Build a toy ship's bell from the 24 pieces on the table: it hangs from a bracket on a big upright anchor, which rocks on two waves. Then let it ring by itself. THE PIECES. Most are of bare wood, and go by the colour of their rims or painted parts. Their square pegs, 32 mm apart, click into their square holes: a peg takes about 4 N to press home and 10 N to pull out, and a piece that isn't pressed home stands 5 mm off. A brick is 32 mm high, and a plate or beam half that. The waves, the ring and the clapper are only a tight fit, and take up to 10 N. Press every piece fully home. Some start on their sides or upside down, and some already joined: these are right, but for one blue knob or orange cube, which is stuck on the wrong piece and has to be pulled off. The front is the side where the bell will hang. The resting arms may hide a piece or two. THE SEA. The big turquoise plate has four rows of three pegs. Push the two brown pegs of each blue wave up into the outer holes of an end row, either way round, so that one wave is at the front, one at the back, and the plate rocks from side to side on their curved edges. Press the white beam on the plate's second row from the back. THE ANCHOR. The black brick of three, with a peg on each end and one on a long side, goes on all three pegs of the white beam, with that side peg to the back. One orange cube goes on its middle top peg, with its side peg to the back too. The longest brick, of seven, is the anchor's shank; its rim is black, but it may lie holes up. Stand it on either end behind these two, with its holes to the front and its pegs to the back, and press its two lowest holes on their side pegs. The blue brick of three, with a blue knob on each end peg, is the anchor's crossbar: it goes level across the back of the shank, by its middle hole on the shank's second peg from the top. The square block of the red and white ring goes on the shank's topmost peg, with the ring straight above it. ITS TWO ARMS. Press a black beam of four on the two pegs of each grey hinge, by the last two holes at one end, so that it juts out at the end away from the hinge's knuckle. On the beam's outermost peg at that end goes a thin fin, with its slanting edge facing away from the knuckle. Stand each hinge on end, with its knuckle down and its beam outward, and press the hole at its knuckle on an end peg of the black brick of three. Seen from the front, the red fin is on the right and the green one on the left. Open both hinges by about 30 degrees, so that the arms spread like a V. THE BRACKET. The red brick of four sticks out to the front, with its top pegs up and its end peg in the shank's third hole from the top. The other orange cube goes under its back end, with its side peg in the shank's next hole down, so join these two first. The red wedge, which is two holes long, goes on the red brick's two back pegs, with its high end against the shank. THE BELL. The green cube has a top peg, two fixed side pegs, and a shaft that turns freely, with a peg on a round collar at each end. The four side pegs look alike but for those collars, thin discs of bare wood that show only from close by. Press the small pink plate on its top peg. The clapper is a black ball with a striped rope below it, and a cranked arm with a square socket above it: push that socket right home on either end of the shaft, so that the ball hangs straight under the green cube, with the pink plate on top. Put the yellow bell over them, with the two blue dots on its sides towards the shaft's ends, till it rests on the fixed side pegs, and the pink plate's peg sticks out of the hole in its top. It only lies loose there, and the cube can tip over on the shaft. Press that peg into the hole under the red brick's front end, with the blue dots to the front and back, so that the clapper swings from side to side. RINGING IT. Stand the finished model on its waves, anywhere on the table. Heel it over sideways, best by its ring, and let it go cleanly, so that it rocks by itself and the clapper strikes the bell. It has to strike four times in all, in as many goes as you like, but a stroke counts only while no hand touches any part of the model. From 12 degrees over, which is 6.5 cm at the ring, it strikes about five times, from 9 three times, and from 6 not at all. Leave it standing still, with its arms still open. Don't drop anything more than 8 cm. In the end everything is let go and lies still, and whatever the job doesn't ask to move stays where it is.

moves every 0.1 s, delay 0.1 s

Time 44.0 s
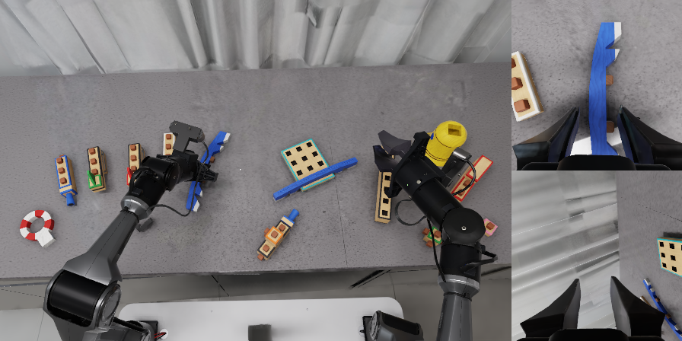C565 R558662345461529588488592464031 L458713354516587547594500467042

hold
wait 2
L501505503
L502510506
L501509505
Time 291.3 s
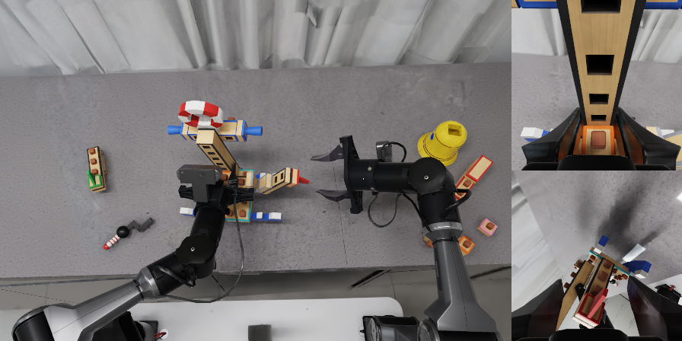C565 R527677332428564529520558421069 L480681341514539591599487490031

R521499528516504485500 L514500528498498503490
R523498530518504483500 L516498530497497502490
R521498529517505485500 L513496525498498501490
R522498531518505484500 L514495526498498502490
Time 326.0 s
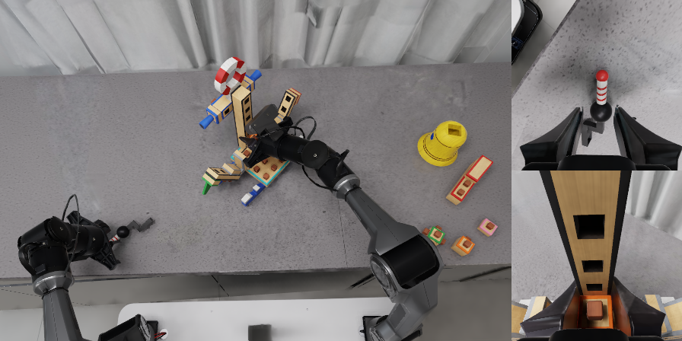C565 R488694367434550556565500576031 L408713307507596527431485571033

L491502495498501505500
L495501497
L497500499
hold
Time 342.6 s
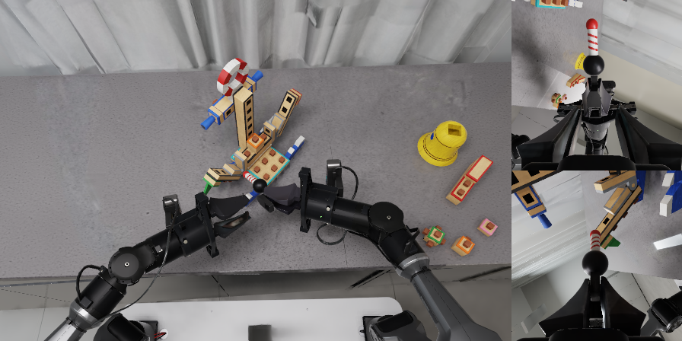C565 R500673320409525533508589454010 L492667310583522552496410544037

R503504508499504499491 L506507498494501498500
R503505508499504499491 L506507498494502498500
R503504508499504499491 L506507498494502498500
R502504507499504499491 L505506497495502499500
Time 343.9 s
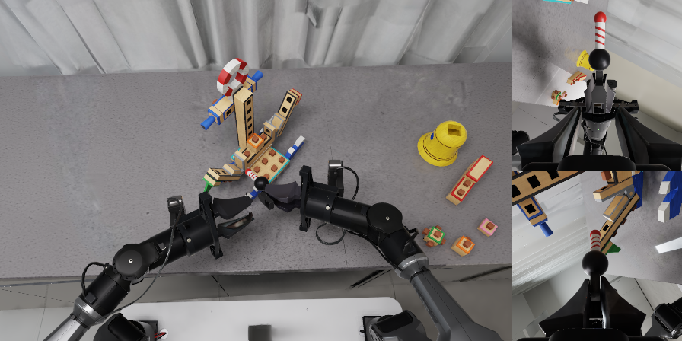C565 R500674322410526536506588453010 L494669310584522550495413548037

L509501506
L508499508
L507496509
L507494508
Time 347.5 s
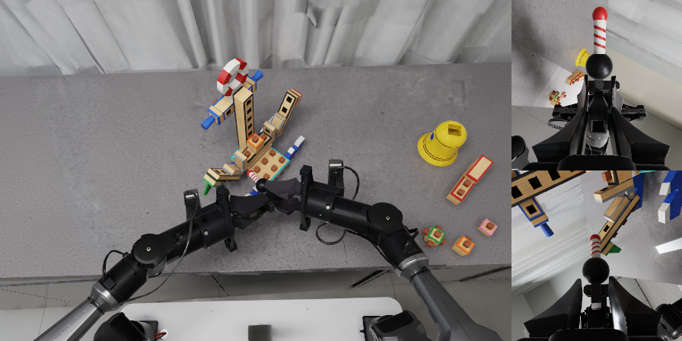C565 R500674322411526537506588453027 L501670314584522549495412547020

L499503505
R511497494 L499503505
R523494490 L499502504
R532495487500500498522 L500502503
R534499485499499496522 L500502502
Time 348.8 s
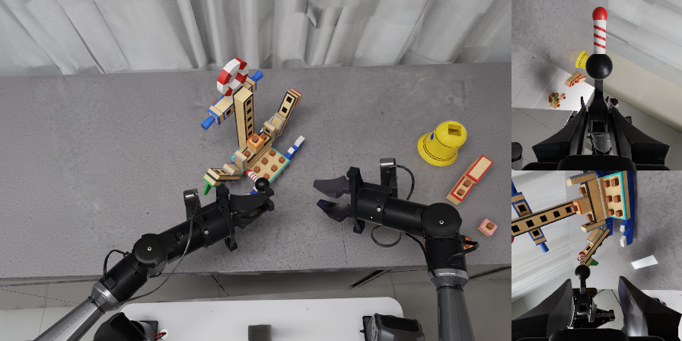C565 R528675320420545540524585453049 L501670314584522550495412548020

R533515512498509488500
R534515512498509487500
R537516512499509486500
R533514512499508488500
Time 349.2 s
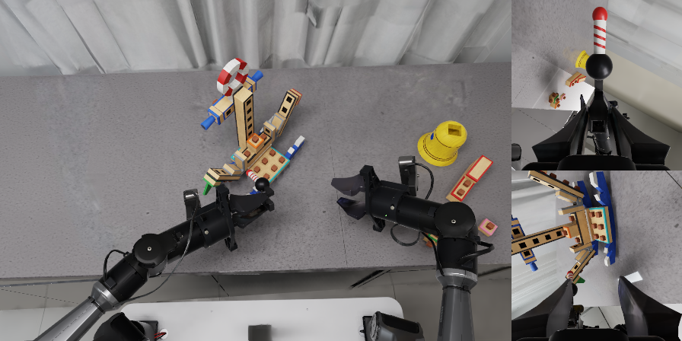C565 R538678323431557546534580451049 L501670314584522550495412548020

R536515513499507487500
R540515514499507485500
R540515515499506486500
R542517514498505485500
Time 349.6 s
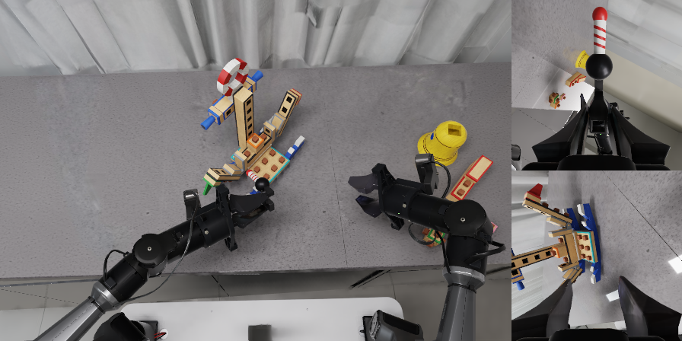C565 R549681325443566549542575449049 L501670314584522550495412548020

R544518514498505485500
R544518513497504485500
R546518513497503484500
R548517513496503484500
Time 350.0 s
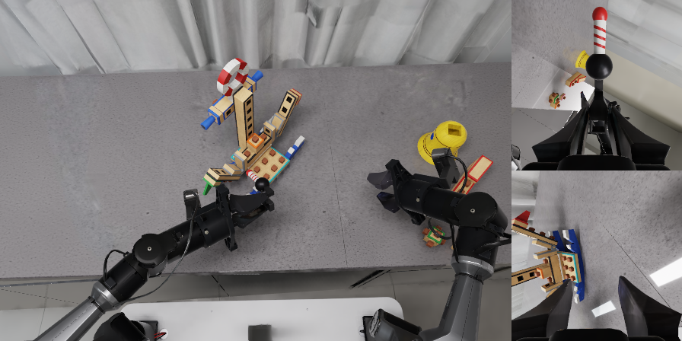C565 R561684329456574550551567446049 L501670314584522550495412548020

R548517512496502484500
R549518511495502485500
R549518511495501485500
R549517510494501485500
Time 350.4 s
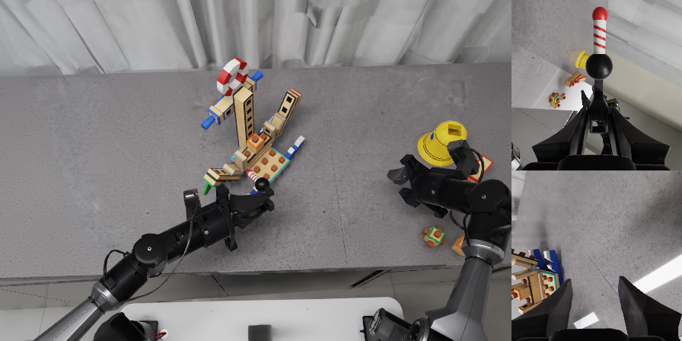C565 R575688332468582548560557444049 L501670314584522550495412548020

R549517509494502484500
R550516509494502484500
R550516509495502483500
R552515510497503482500
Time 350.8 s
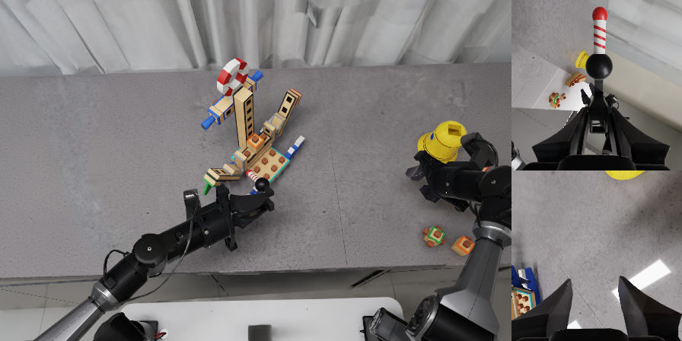C565 R588693335479588542567544440049 L501670314584522550495412548020

R554514511498504480500
R555511512500504479500
R557510513501505478500
R558509513501505477500
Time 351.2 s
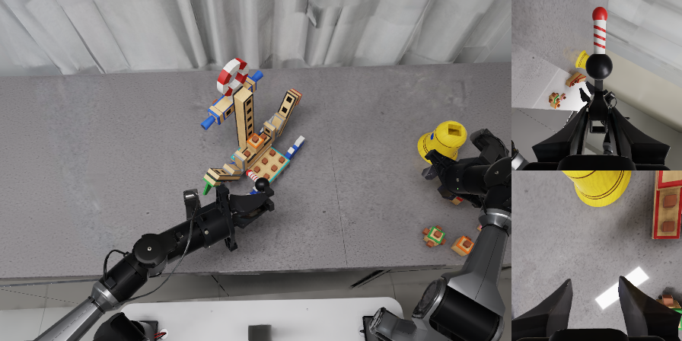C565 R600698337492592537571531437049 L501670314584522550495412548020

R557507513501504477500
R559506513502504477500
R558504513502504477500
R555502512502504477500
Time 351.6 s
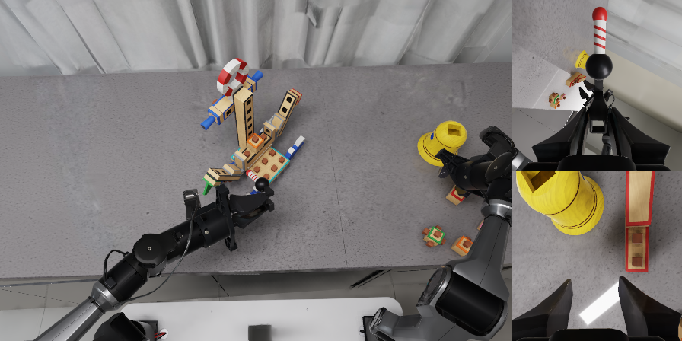C565 R613703340507593535573519435049 L501670314584522550495412548020

R545498510503503480500
R539496510504502482500
R535496510504502484500
R534496510504501485500
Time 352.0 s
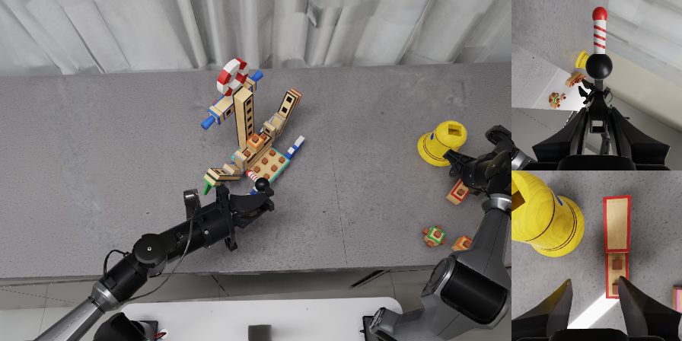C565 R622706342518593533574510433049 L501670314584522550495412548020

R531494509504501485500
R529492508505501486500
R527490508505501486500
R526490508505500486500
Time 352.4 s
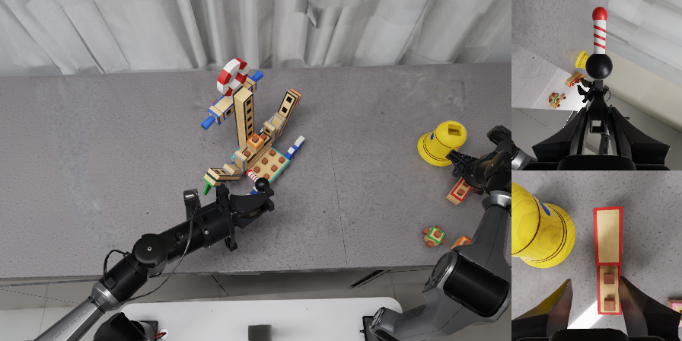C565 R626709344522592533574506433049 L501670314584522550495412548020

R526491508504500486500
R526490508504500486500
R523489507504500487500
R521486506505500488500
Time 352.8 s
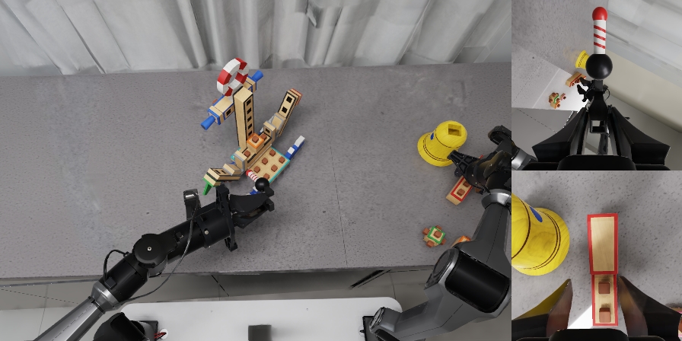C565 R629711344525592532574504432049 L501670314584522550495412548020

R519484506505500488500
R518484506506500489500
R518484507506500489500
R517484507505499489500
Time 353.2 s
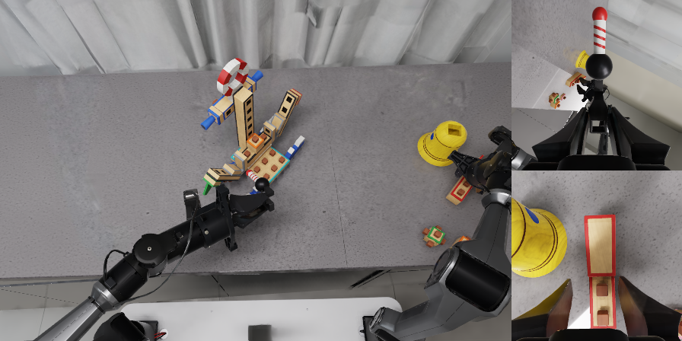C565 R629711344526591532573503432049 L501670314584522550495412548020

R515486506505499490500
R511488504504500492500
R507490503503500495500
R503494501502500497500
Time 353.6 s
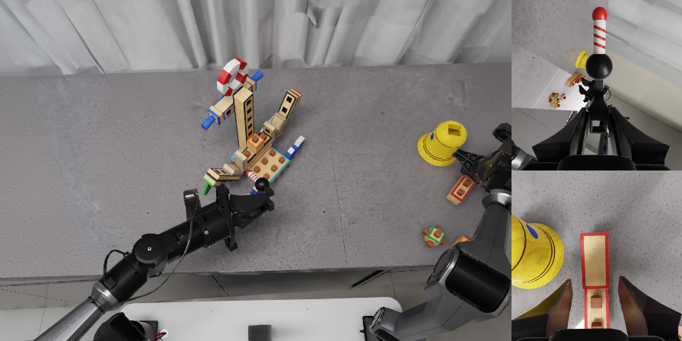C565 R633709346532588535574500432049 L501670314584522550495412548020

hold
hold
hold
hold
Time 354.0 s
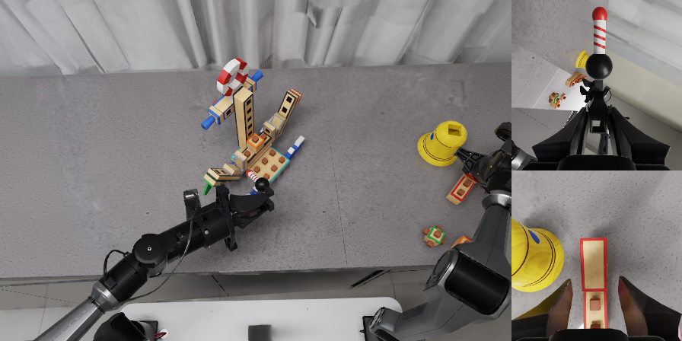C565 R634707346534587536574499432049 L501670314584522550495412548020

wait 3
R503509505
R505517508
R505518508
R506521508
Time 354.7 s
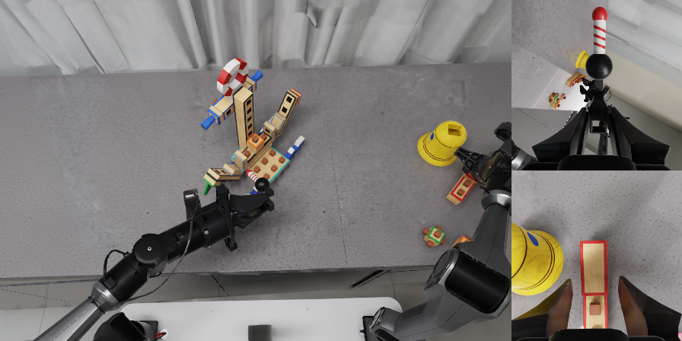C565 R635709347535586537574499432049 L501670314584522550495412548020

R505520507
R505518507
R504516506
R504514505
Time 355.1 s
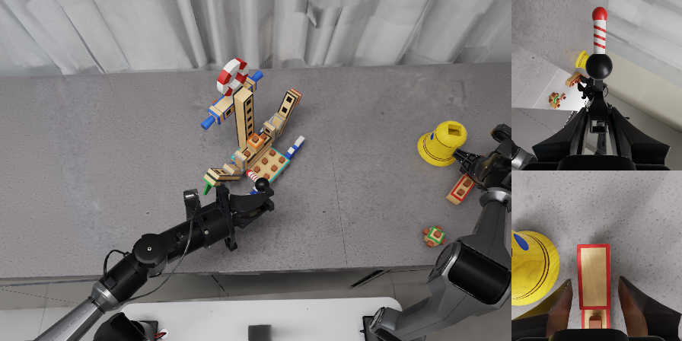C565 R636714349534586537574499432049 L501670314584522550495412548020

R503510503
R502509503
R503510503
R503510503
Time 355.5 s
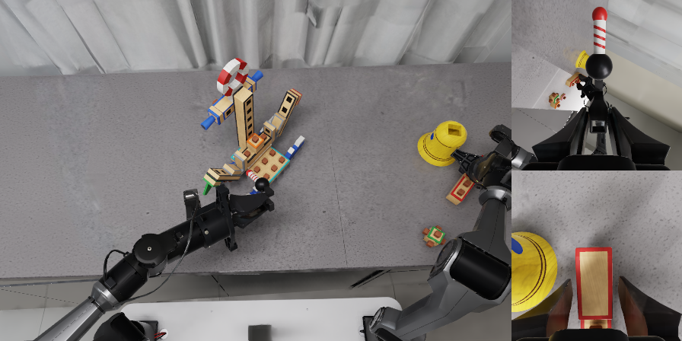C565 R637716350534586537574499432049 L501670314584522550495412548020

R503509503
R502508502
R502506501
R501504501
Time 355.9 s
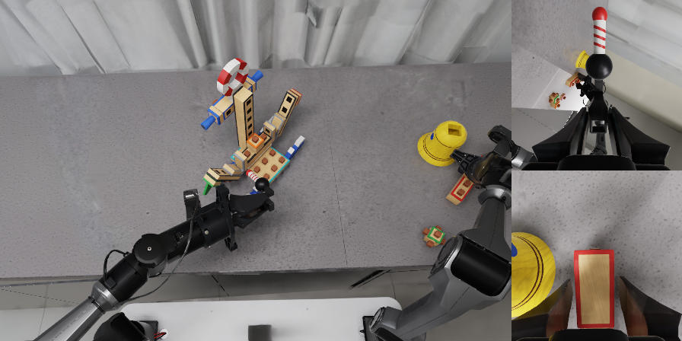C565 R638718351534587537574499432049 L501670314584522550495412548020

R501504500
R501504500
R501503500499500501460
R501503500500500501460
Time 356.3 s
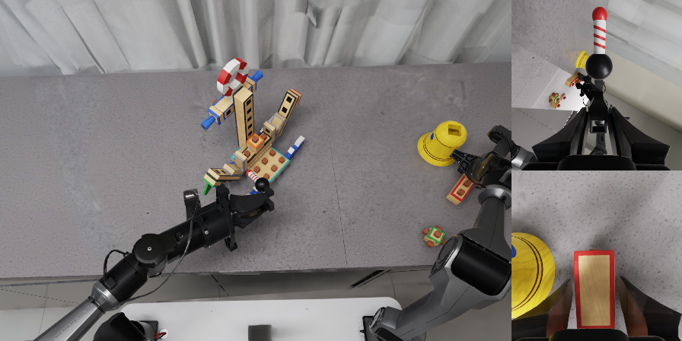C565 R638719351534587536574499433042 L501670314584522550495412548020

R501501500500500500465
R500500500500500500469
R500500500500500500469
R500500500500500500469
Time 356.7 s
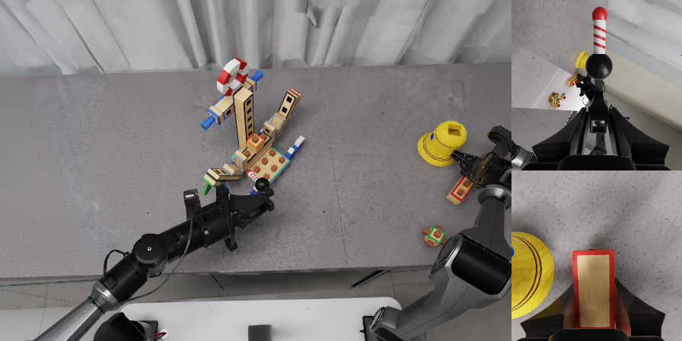C565 R638719351534587536574499432031 L501670314584522550495412548020

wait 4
R500487498
R500474495
R497465480
R494459467500501500490
R491462460
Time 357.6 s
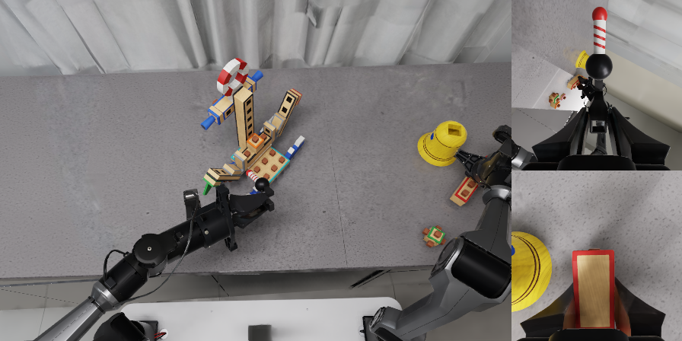C565 R638714348534588535573499432031 L501670314584522550495412548020

R488471458
R486479458499500501490
R484483459
R482484460500500502490
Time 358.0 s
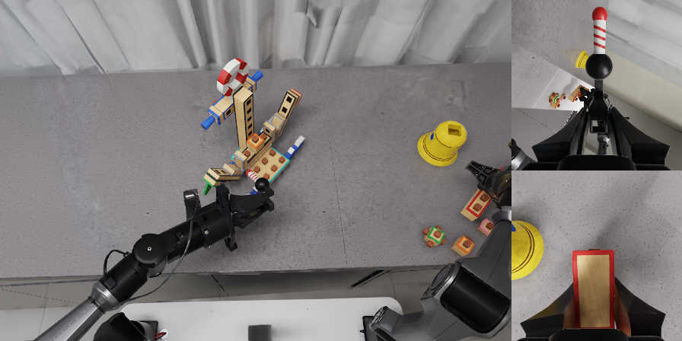C565 R637704334535587534572498431031 L501670314584522550495412548020

R481486460
R479489462
R477492462
R475494463
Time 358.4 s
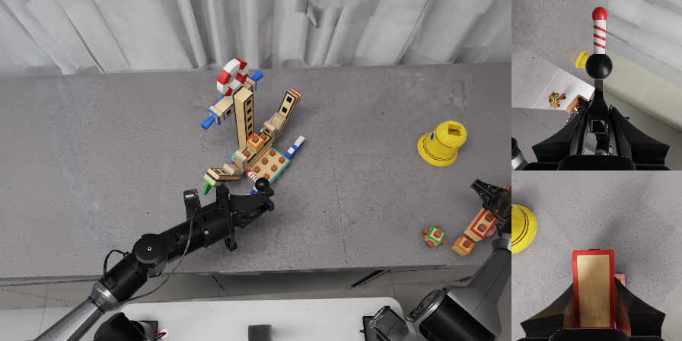C565 R632698320536587535572498430031 L501670314584522550495412548020

R473497465499499503490
R471500466499499503490
R470502467499498503490
R478504480500498504490
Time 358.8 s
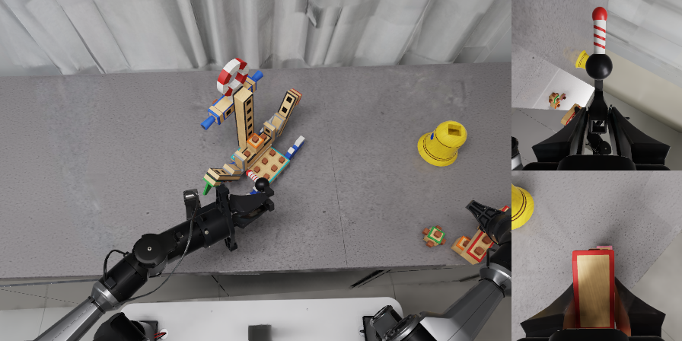C565 R625695307537586535572498430031 L501670314584522550495412548020

R477508482500498504490
R476510483500498504490
R475511482500498504490
R479511487500498504490
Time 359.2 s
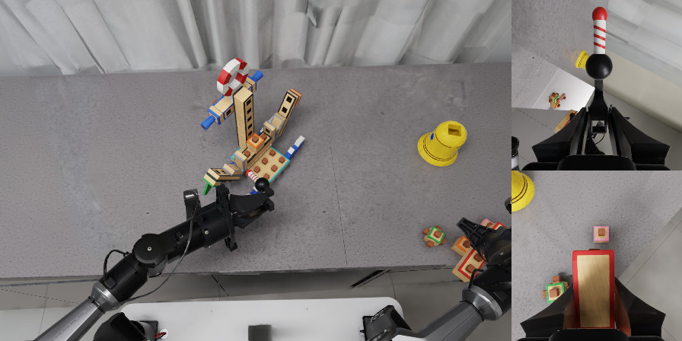C565 R618695298537586536572497431031 L501670314584522550495412548020

R484515492500498505490
R488518497500499505490
R490519499500499505490
R493515501500499505490
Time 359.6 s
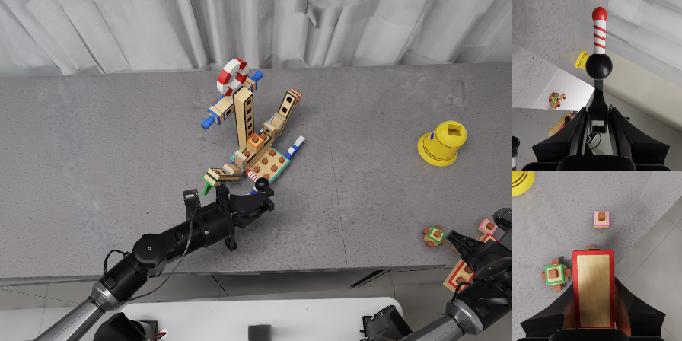C565 R613697293537586536573497432031 L501670314584522550495412548020

R497513504500499504490
R499513506501499504490
R500515506501499504490
R500516506501499504490
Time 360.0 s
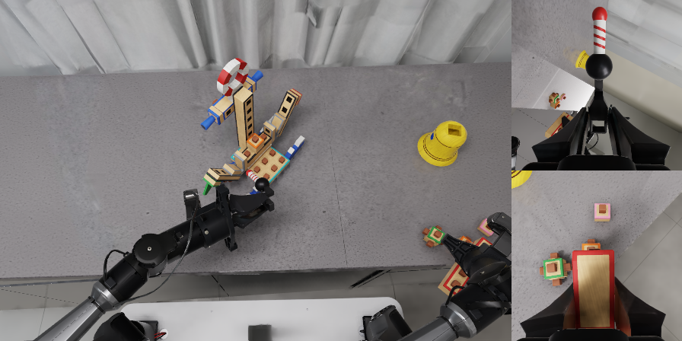C565 R612700292537586536573497432031 L501670314584522550495412548020

R500515507501499504490
R500512507501500504490
R500509507501500505490
R499507507501499505490
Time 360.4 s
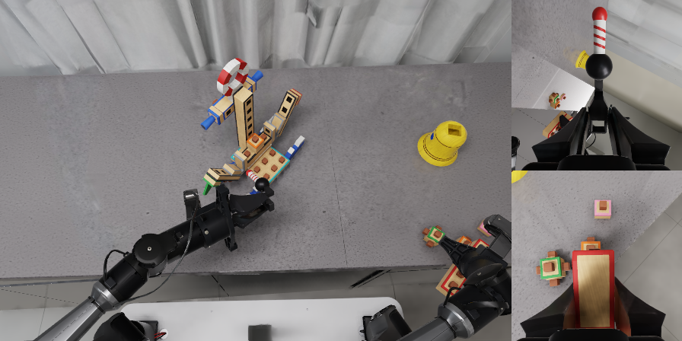C565 R612702292537586536573497432031 L501670314584522550495412548020

R499507506500499505490
R499507506500499505490
R499507506500499505490
R499506505500499504490
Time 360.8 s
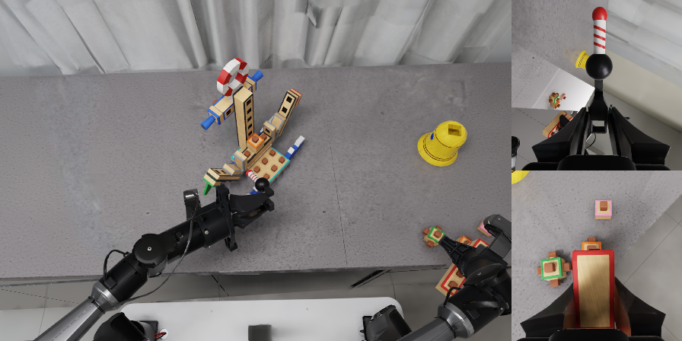C565 R612702293537586536573497432031 L501670314584522550495412548020

R499504504
R500502503
hold
hold
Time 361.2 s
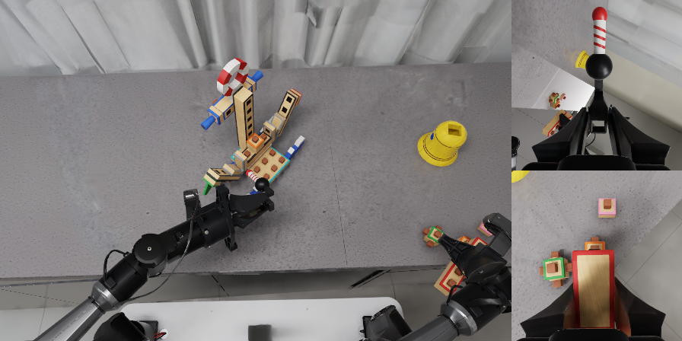C565 R612704294534587536574499432031 L501670314584522550495412548020

hold
hold
hold
hold
hold
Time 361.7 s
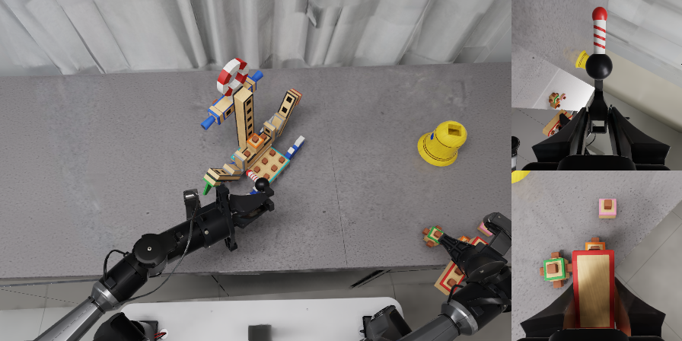C565 R612703294534587537574499433031 L501670314584523550495412548020

hold
R506503506
R511506512
R514506514
R515505513500502499490
R513504509
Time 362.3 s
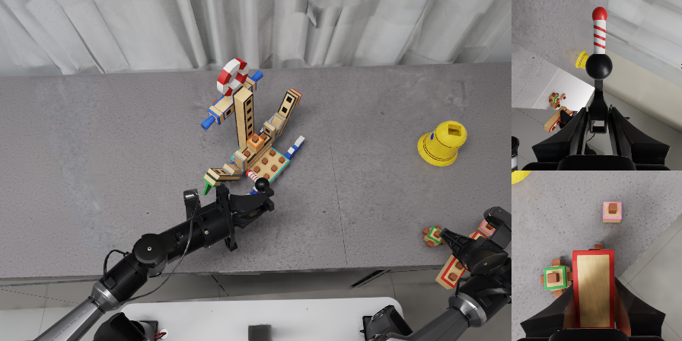C565 R614706298531588537575501434031 L501670314584523550495412548020

R511502507
R508500503
R506501500
R504502498
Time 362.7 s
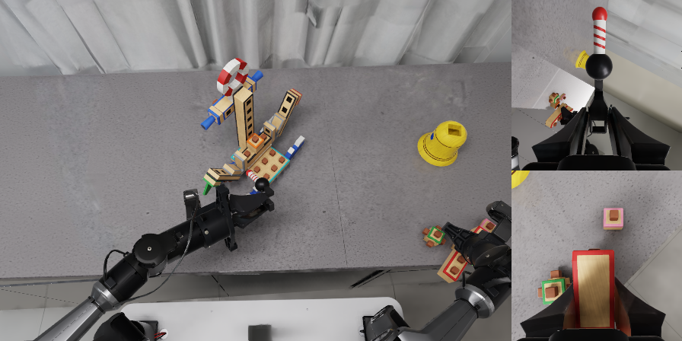C565 R616707301531588536574501433031 L501670314584523550495412548020

R503501498
R502501497
R501502497
R501502497
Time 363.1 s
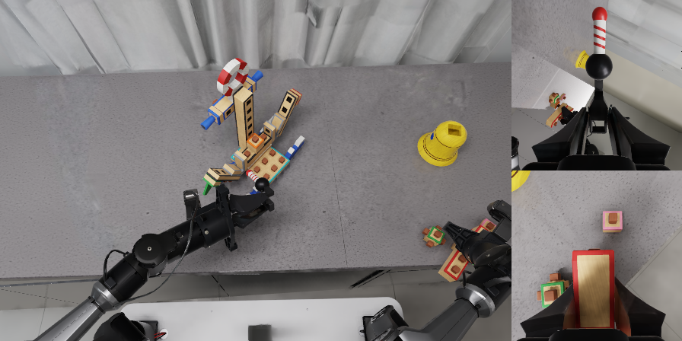C565 R617707301532587537574501433031 L501670314584523550495412548020

R501503497
R501503497
R500503498
R500502498
R500501498
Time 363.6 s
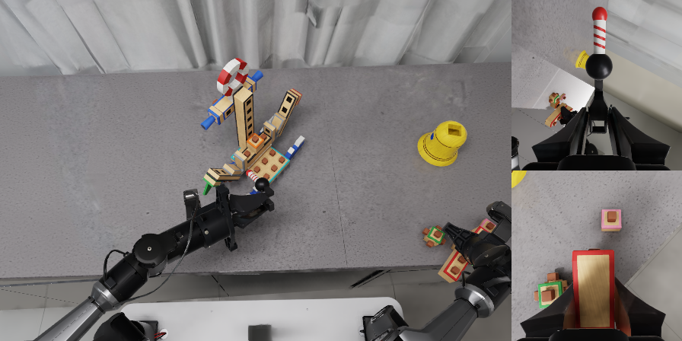C565 R617708301533587536574500432031 L501670314584523550495412548020

hold
R500501498
R500501498
R500502498
R499503498
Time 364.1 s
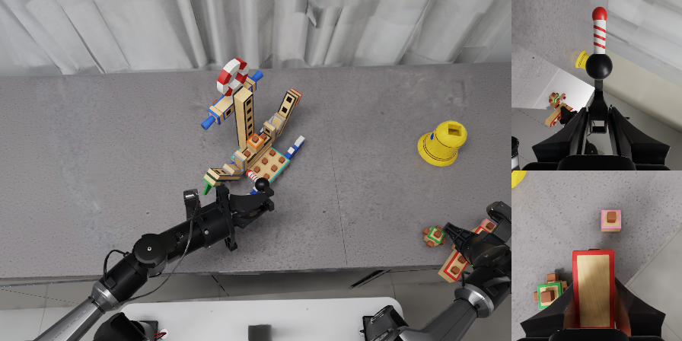C565 R617708301533587536574500432031 L501670314584523550495412548020

R499504498
R499506498
R498506498
R498506498
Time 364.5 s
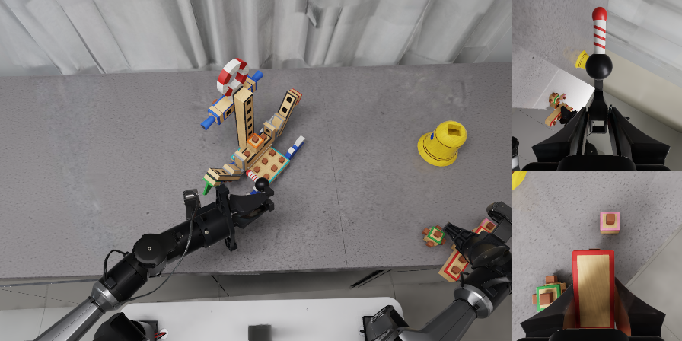C565 R618708301534586537573500432031 L501670314584523550495412548020

R497506497
R496506497
R496506497
R496506497
R497505497498500502490
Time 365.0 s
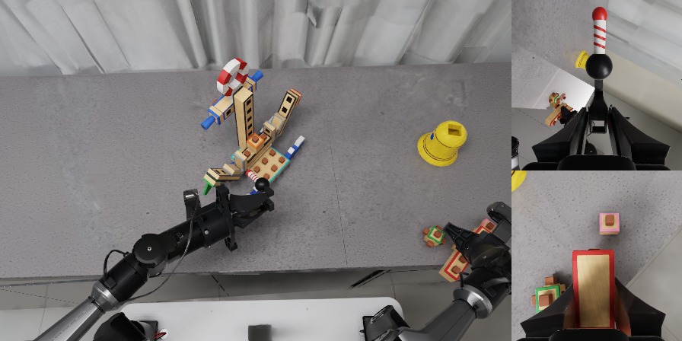C565 R618708301535586537573500432031 L501670314584523550495412548020

R497505498498500503490
R497505498
R497505498
R497504498
R497504498
R497501497
R497497497
R497498497
R498499498
hold
